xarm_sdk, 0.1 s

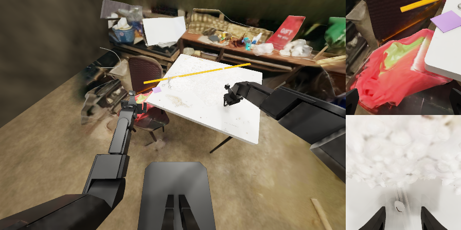R 638 -368 25, 1 -1 -100, 20 -98 1, 37. L 607 265 83, 84 8 -54, -1 -99 -16, 99. Base. Camera 219 26 594, 50 0 -86, 0 -100 0
right.set_servo_cartesian([638.1, -367.9, 25.0, 179.4, -0.2, 11.5])
right.set_gripper_position(315)
left.set_servo_cartesian([607.2, 265.3, 83.3, -163.1, -55.8, -14.5])
left.set_gripper_position(842)
base.move(0.0, 0.0, 0.0)

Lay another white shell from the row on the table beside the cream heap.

right.set_servo_cartesian([638.1, -368.8, 20.2, 179.4, -0.2, 11.5])
right.set_gripper_position(322)
left.set_servo_cartesian([607.1, 265.3, 83.2, -163.2, -55.8, -14.5])
